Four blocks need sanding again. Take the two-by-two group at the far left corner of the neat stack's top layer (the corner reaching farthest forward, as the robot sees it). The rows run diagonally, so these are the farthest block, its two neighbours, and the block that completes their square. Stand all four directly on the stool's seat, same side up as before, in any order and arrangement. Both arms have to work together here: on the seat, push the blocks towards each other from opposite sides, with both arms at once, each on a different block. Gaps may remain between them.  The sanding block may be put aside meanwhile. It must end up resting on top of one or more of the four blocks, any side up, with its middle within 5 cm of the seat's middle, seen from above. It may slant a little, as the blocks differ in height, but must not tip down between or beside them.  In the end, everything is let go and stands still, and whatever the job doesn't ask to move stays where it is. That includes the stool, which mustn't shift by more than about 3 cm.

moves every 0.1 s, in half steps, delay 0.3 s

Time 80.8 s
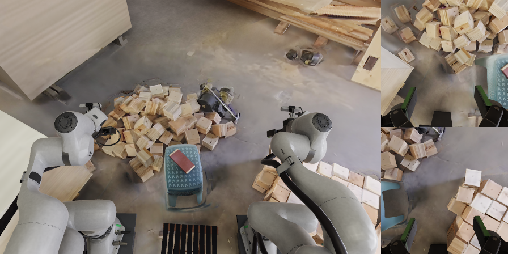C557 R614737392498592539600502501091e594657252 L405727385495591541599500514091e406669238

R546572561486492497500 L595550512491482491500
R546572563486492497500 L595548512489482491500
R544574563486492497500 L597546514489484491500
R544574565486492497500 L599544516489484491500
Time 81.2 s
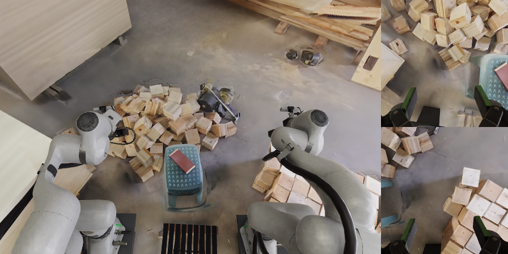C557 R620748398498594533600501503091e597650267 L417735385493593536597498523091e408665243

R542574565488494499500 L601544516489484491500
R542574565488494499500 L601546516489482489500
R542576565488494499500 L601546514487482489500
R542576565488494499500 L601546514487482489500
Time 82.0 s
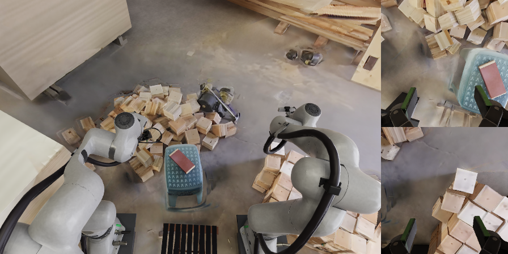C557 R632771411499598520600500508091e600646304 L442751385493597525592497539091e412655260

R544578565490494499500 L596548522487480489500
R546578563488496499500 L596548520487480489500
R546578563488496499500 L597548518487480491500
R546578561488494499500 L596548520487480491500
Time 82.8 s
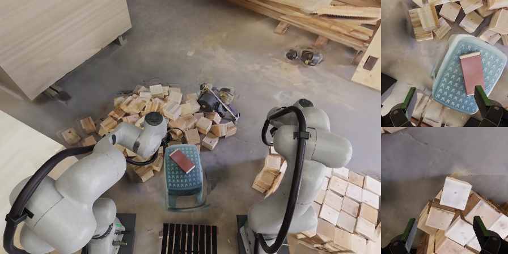C557 R643793426501600508599498512091e599658337 L468766386495599512584497555091e417648286

R525590549492496503500 L596550522483480490500
R520594540 L592558520483480488500
R517596534 L590566519483482488500
R511590527 L575572516487486489500
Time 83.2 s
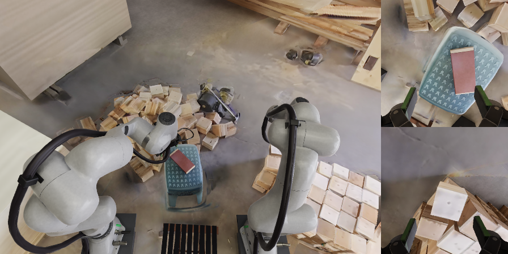C557 R648806431502600501599498514091e600668350 L479773386495600507578499562091e416648304

R507580525 L563572511491492491500
R504568521 L549566509495496493500
R502542518506498503500 L533542507
R502522518506498505500 L525530511
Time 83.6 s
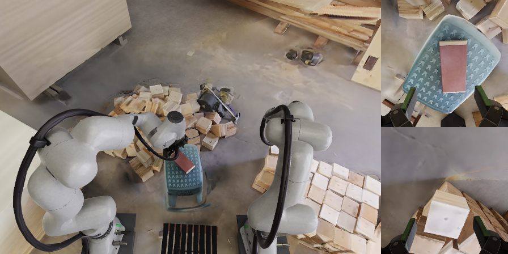C557 R650819433501600498599499514091e603677358 L488783388499600500574500568091e411651325

R500504516506498505500 L517522514
R501496514504498504500 L513520513506498501500
R499494512 L513520511
R497496510 L513520511
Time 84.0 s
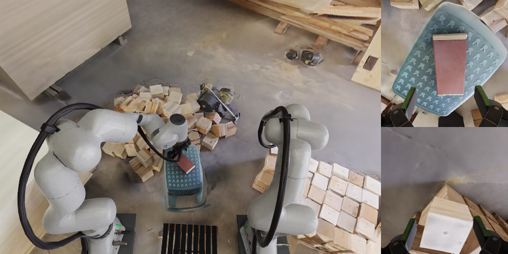C557 R650826434502600499599499515091e604681361 L491790387501600497573501568091e411656335

R497498508 L513520509
R498500504 L513520511
L513520511
L513514511
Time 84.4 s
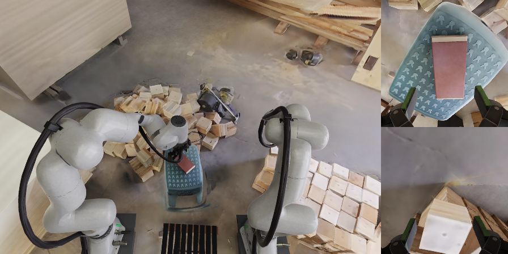C557 R650825435501600500599499515091e604681361 L491793388500600498573501568091e411657337

L513510511
L513504511
L513500511
L511500511
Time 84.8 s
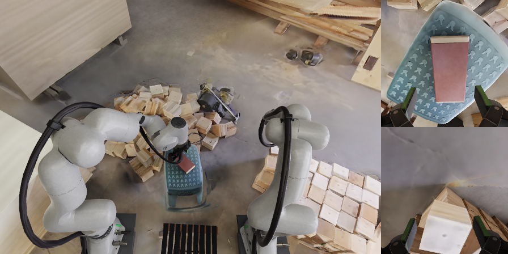C557 R650825436500600500599500515091e605681361 L492795387500600498573501568091e412658338

L511500511
L509500509
L508502505
L504502502
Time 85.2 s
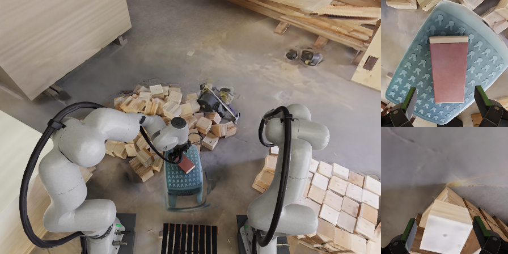C557 R650825436500600500599500516091e605681361 L492795388500600499573501569091e412659339

hold
hold
hold
hold
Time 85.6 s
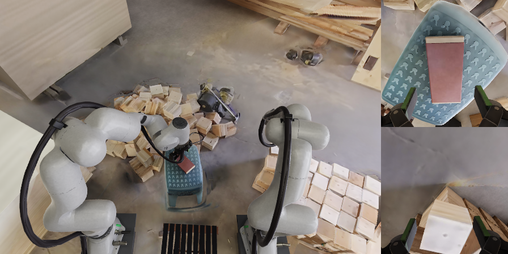C557 R650825436500600500599500516091e605681361 L493795389500600500573500569091e413659339

hold
R502518502 L502520500500504500500
R502534502500502500500 L504542498
R502550502 L504558496
R504560504502504502500 L507568493
R511558507 L507562495
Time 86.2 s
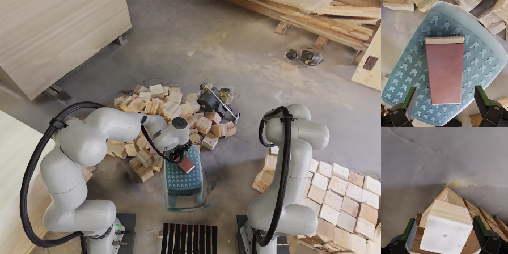C557 R650826435499600500599501515091e605683362 L493797389500600501574499568091e413660341

R517554508 L506552499
R528534505502504500500 L506540503
R530518505 L506530503
R528504503504506498500 L504518502
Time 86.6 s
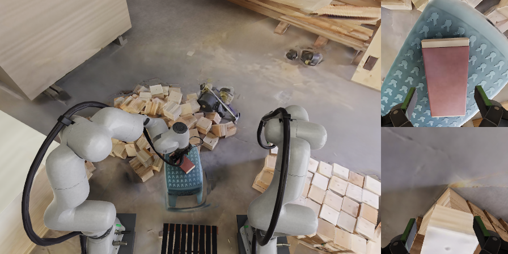C557 R650834435498600499599502514091e607687364 L493806388500600500574500567091e415664346

R522498500504510498500 L504508502
R515496495502514500500
R511496491502518498500 L502496502
R511496487502522498500 L500496502
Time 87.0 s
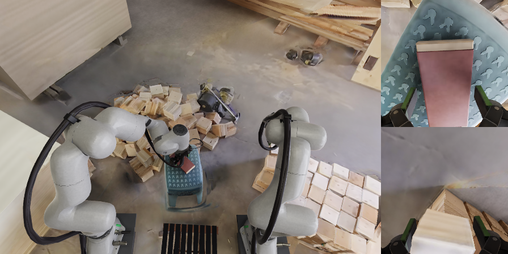C557 R654837435498600499599502511091e609690365 L493811388501600499574500567091e416667348

R512496485500526498500
R512496481500528496500
R512496477498528496500
R513496475498528496500
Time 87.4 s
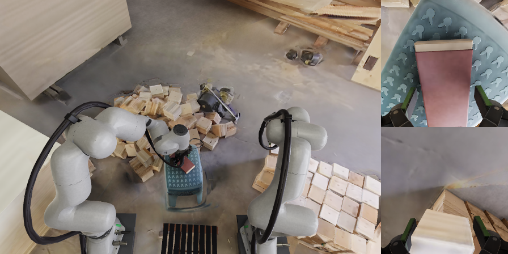C557 R654837435497600500600503504091e609690365 L494810389501600499574500567091e416667349

R513496473498528496500
R509494467499524494500
R506494462499520494500
R502492456499516494500
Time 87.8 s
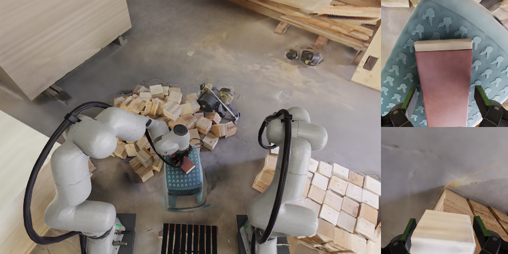C557 R655837434496600500600504492091e609690365 L494810389501600499574500567091e416667349

R499490456499512494500
R497486455499510494500
R494482459499508494500
R492478461501508494500
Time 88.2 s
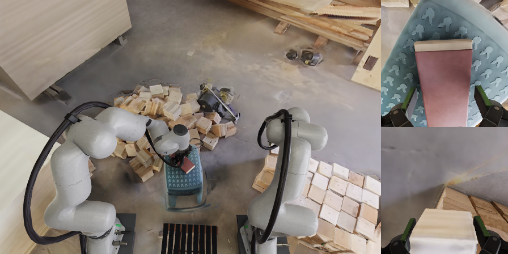C557 R655839431496600500599504486091e609690365 L494810389501600499574500568091e416667349

R492476463501508494500
R490476465500506496500
R491476471500506496500
R492476477500506496500
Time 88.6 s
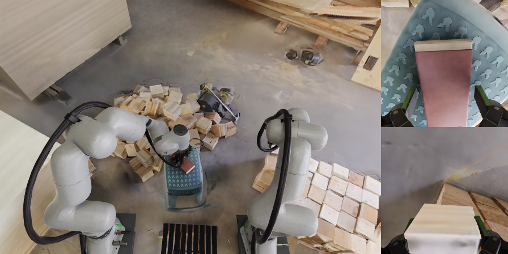C557 R654840428497600500599503485091e609689365 L494810389501600499574500568091e416667349

R494476483500504496500
R493476485500504496500
R493476485500504496500
R496478483500504496500
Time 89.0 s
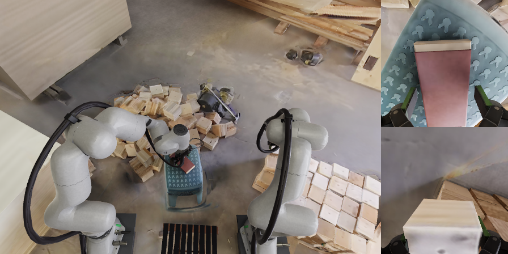C557 R654839426497600499599503484091e609688364 L494810389501600500574500567091e416667348

R496480483500504496500
R495484485
R497492488
R501498494
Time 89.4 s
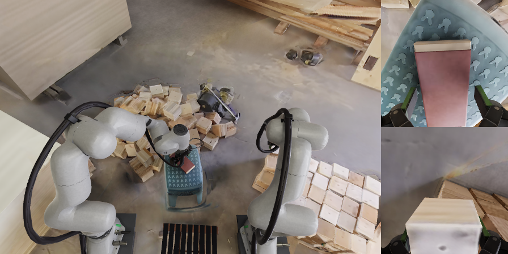C557 R654838425498600500599502483091e608687364 L494810389501600500574500567091e416667348

R502504498
R504506502
R504506502
R504506504
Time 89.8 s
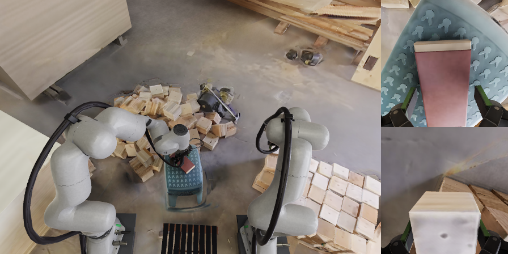C557 R653836424498600500598502482091e607684363 L494810389501600500574500567091e416667348

R504506504
R504506504
R504506504
R504506504
R504506504
R504506504500500500460 L500500500500500500460
R504506504500500500460 L500500500500500500460
R502506504500500500460 L500500500500500500460
R500506504500500500460 L500500500500500500460
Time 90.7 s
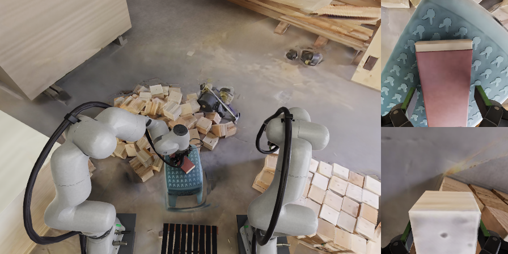C557 R653836423499600500598501482089e607684363 L494810389500600500574500567090e416667348

R500506504500500500460 L500500500500500500460
R500506504500500500460 L500500500500500500460
R500506504 L500500500500500500460
R502506504
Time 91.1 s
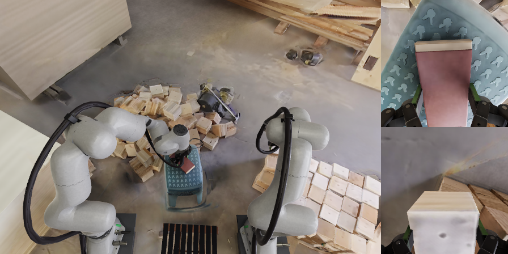C557 R653836424499600500598501482087e607685363 L494810389500600500574500567071e416667348

R500506504
R500506504
R502506504
R502506502
R500506504
R500476504
R502446502
R500418502 L500470500
R500390500 L500440500
R494368495 L500412500
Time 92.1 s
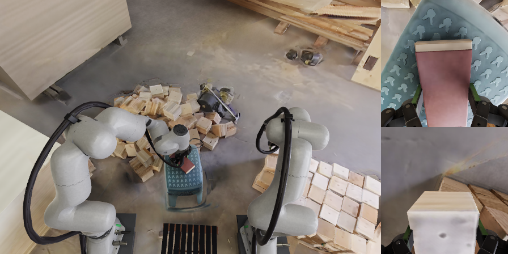C557 R653836424499600500598501482087e607684362 L494810389500600500574500567071e416666348

R489356491 L496394496
R484384484 L490404495
R480418476 L488426495
R479450472 L488448495
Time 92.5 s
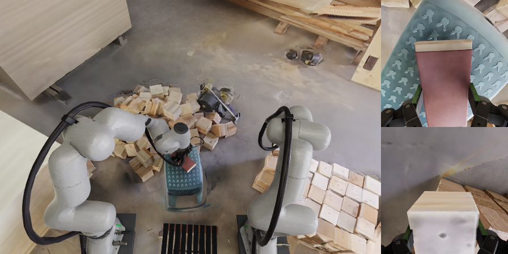C557 R656825427501600500598499483087e605680360 L495802389501600500573499569071e416663344

R481468470 L493466493496504500490
R484476476 L495474493494504499490
R488476485 L499476494492504499490
R493480493 L498476496492506497490
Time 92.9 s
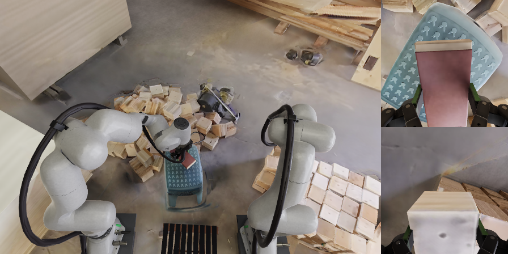C557 R655817426500600500598500482087e604674355 L494792389499600503573498569071e414657336

R498486500 L500472496494506497490
R502494502 L500476498494504497490
R504500504 L500480498494504497490
R504506504 L500486498494504497490
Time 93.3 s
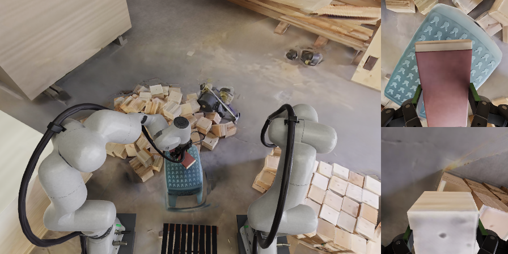C557 R653814423499600500598501482087e603671353 L494791389499600502573499568071e414656335

R504506504 L500488496494504497490
R504506504 L500490496494504497490
R504506504 L500490496494504497490
R504506504 L500492498
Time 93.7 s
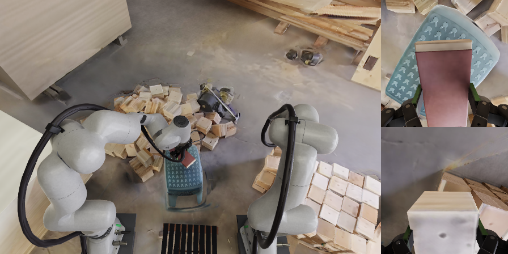C557 R653814423499600500598501482087e603670352 L494789389499600502573499568071e414656334

R504506504 L500494500
R504506504 L500496502
R504506504
R504506504
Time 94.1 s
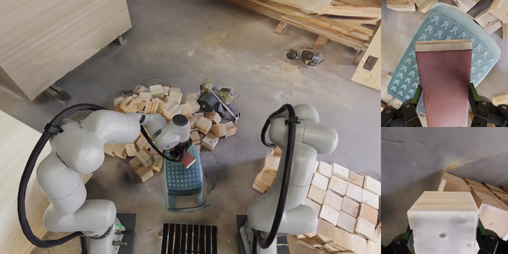C557 R653814423499600500598501482087e603670352 L493788389500600500574500567071e413655333

R504504504
R503504506
R504502504
hold
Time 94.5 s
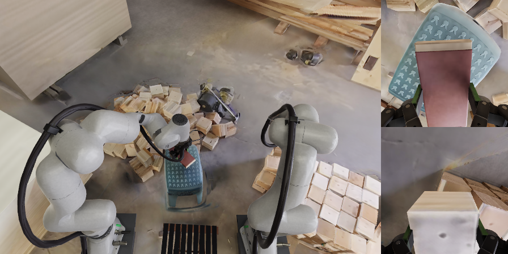C557 R653814423499600500598501482087e603671353 L493788389500600500574500567071e413655333

hold
hold
hold
hold
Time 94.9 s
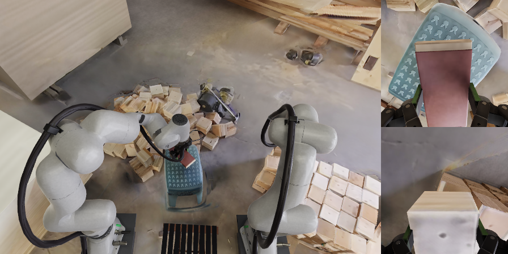C557 R654815424499600500598501482087e603671353 L493788389500600500574500567071e413655333

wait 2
R469492491 L474494499500490500490
R442486482500496500490 L446488496500478500490
R416480473 L416482495502470502490
R399472464502494500490 L394480493504466502490
R392464459502494500490 L386478490506466503490
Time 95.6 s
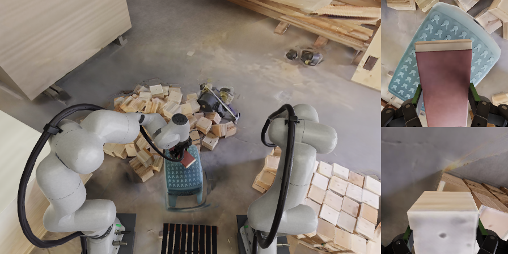C557 R652815424499600500598501483087e602671353 L493788389501600498571500570071e412654331

R392458453504494500490 L386478490508466503490
R395456449504494500490 L388480491508466503490
R397458449504494500490 L390480493510466503490
R399460447504494498490 L390482495510464503490
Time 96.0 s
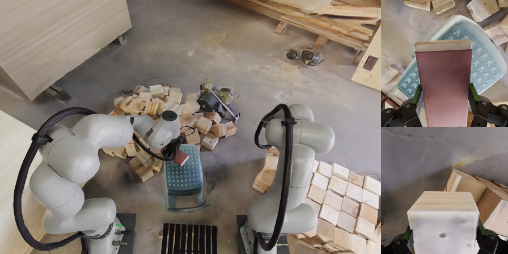C557 R639814422499600498599501486087e598667350 L479784388501600496558503582071e412650321

R399462449504494498490 L388482497510464503490
R399462449504496500490 L388482499508464503490
R399462449504496500490 L386480498508464505490
R401462450504496500490 L386480496506464505490
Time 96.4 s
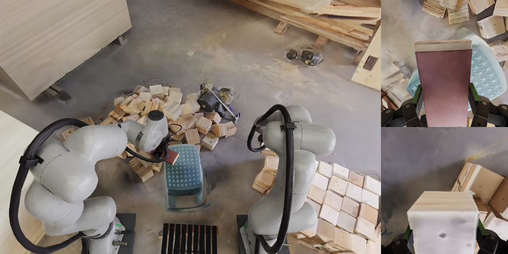C557 R625810417499600499599501490087e593662343 L465781386502600497542502591071e413647307

R403460450504494500490 L388480495504464504490
R403462450504494500490 L388478493504464504490
R402462452504494500490 L388478491504464502490
R402462452506494501490 L388478491504464502490
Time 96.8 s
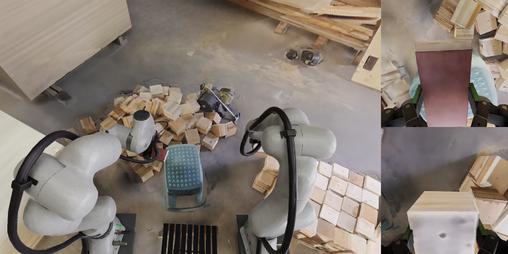C557 R611807412500600498600500492087e590657337 L451779386502600498524501597071e414646296

R402462452506496503490 L389480489504464502490
R402462452506496503490 L389480489502464504490
R402462452506494503490 L391480487502464504490
R402464452506494503490 L421486490502472504490
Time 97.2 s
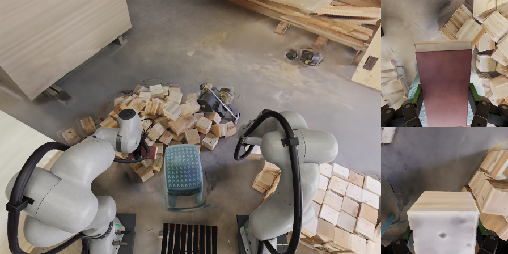C557 R598804408501600498600499496087e587654331 L437776386502600499506501600071e415647288

R402464452504494502490 L449492491502480502490
R402464452504494502490 L475498491502488502490
R402464452504494502490 L487500493500492502490
R403464450502494504490 L489502493500494502490
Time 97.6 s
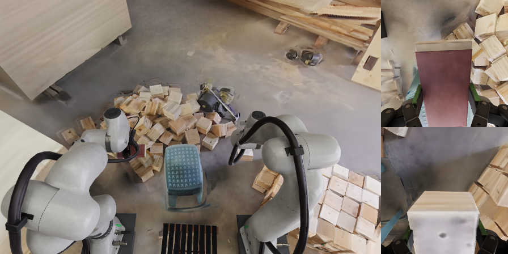C557 R584801404501600499600499499087e586651325 L425773386501600500493500600071e416648283

R403464448502494504490 L491502493500494502490
R405464448502494504490 L490502495
R405464448 L490500497
R407464446500496502490 L494498499
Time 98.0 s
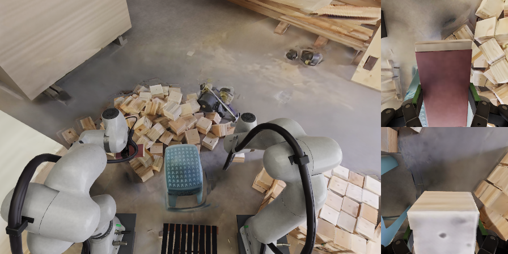C557 R570798400501600500600499502087e585650320 L424773385501600500492500600071e417648282

R407464446500494502490 L496498500
R409464448500494502490
R409464450502494502490
R410466453502494500490
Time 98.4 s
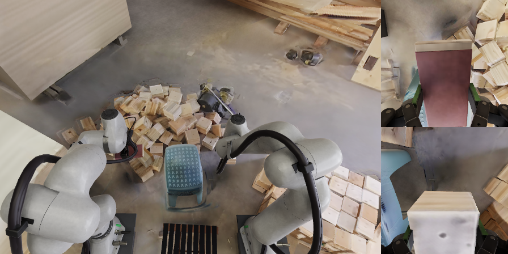C557 R556795395501600500600499505087e584648316 L423773385501600500490500599071e417648281

R408468454500494500490
R408470456
R406472458
R406476460
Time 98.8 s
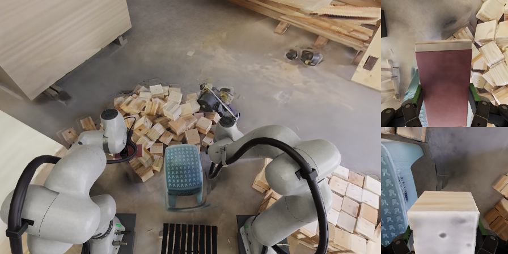C557 R543792389500600501600500508087e582648313 L423773385501600500490500599071e417648281

R405480462
R405486462
R405492464
R403498466
